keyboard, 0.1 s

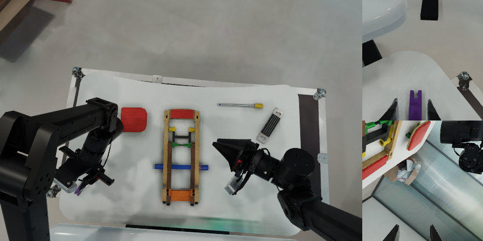R 100 618 80, -83 27 48, -49 -78 -40, 27. L -292 713 -26, -47 53 -70, -83 0 56, 25. Camera 759, 0 98 22, 100 0 0

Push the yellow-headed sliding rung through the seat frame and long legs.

R> d14 f7 w12 k9 e3 j2 L> r1
